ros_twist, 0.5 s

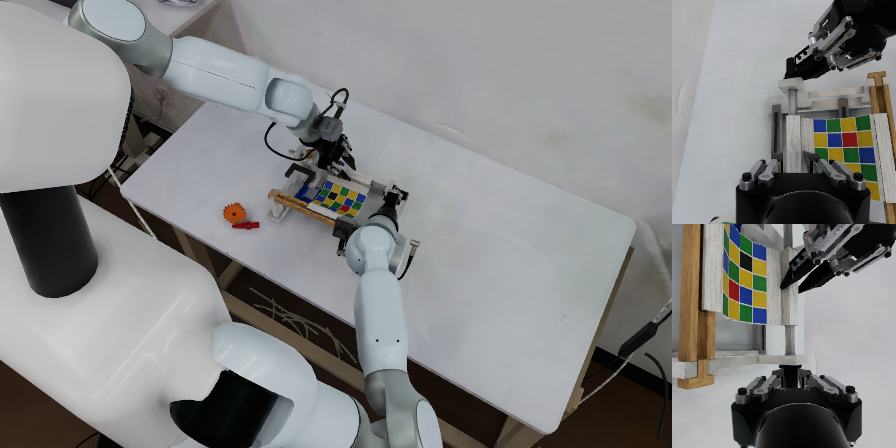R 632 -114 114, 84 23 -49, 50 4 87, 21. L 625 4 120, 30 -29 -91, -95 -7 -30, 30. Camera -99 -422 1183, 46 30 -84, 52 -85 -2

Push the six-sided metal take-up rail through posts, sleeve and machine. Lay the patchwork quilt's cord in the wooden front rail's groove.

right_twist: {linear: {x: 0.000, y: 0.000, z: 0.000}, angular: {x: 0.00, y: 0.00, z: 0.00}}
right_gripper: {position: 0.018}
left_twist: {linear: {x: -0.030, y: 0.029, z: 0.090}, angular: {x: 0.00, y: 0.00, z: 0.00}}
left_gripper: {position: 0.031}
